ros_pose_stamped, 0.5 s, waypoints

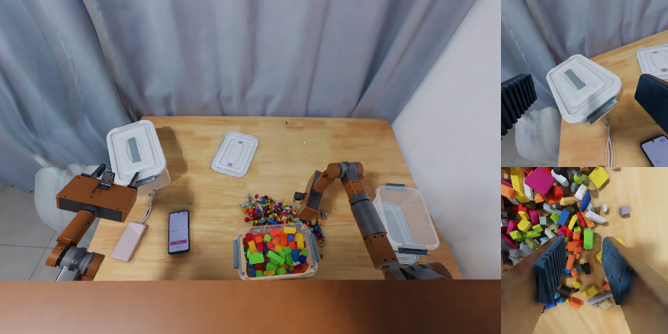R 461 -203 56, 5 13 -99, 93 -37 0, 30. L 460 400 313, 93 2 -37, -11 -94 -33, 88. Base. Camera 64 -2 920, 57 0 -83, 0 -100 0
right_pose: {position: {x: 0.4611, y: -0.2028, z: 0.0556}, orientation: {x: -0.827, y: -0.558, z: -0.058, w: 0.041}}
right_gripper: {position: 0.0304}
left_pose: {position: {x: 0.4603, y: 0.3998, z: 0.3132}, orientation: {x: -0.815, y: 0.142, z: -0.552, w: 0.108}}
left_gripper: {position: 0.0880}
base: {forward: 0.0000, left: 0.0000, turn_left: 0.000}

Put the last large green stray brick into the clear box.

right_pose: {position: {x: 0.4633, y: -0.2057, z: 0.0493}, orientation: {x: -0.833, y: -0.548, z: -0.061, w: 0.040}}
right_gripper: {position: 0.0260}
left_pose: {position: {x: 0.4603, y: 0.3999, z: 0.3132}, orientation: {x: -0.814, y: 0.142, z: -0.552, w: 0.108}}
